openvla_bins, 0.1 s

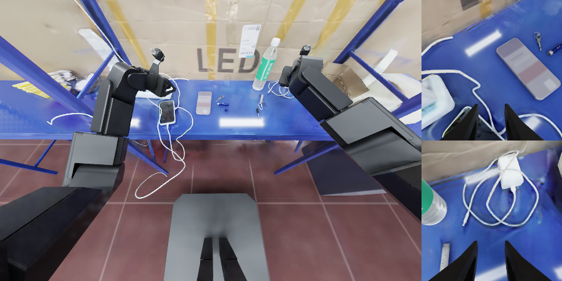R 353 -262 545, 26 -14 96, 93 29 -21, 29. L -168 -224 500, 46 -18 87, 79 54 -30, 28. Base. Camera 446, 0 -49 -87

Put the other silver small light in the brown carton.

121 130 129 129 128 130 75 128 128 128 128 128 128 72 128 128 128
